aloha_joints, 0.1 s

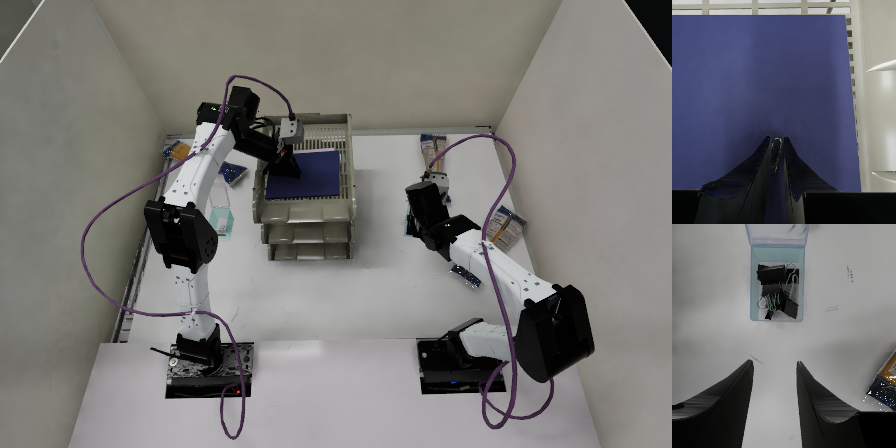R joints 25 72 47 -25 25 25, 308 -227 141, 71 -13 -69, -17 -99 1, 29. L joints -15 119 125 -77 54 68, 400 84 248, -2 -83 -55, -100 2 2, 8. Camera -169 -6 968, 50 0 -86, -2 -100 -1
[-0.255, 2.078, 2.174, -1.340, 0.946, 1.182, 0.09, 0.428, 1.252, 0.829, -0.443, 0.435, 0.430, 0.34]

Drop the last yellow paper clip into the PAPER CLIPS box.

[-0.256, 2.037, 2.201, -1.327, 0.942, 1.178, 0.04, 0.428, 1.252, 0.829, -0.443, 0.435, 0.430, 0.34]
